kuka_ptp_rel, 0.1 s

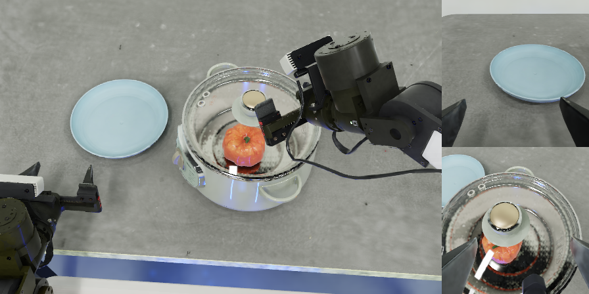R joints 42 76 69 -36 5 4, 303 -63 229, 59 42 -69, 56 -83 -1, 88. L joints 1 2 0 -14 3 0, 235 299 97, 95 -2 -30, -1 -100 1, 88. Camera -114 14 753, 53 3 -85, 6 -100 1

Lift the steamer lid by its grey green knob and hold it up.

R: PTP_REL {A1 0.20, A2 1.34, A3 1.78, A4 -1.14, A5 -0.30, A6 -0.49}
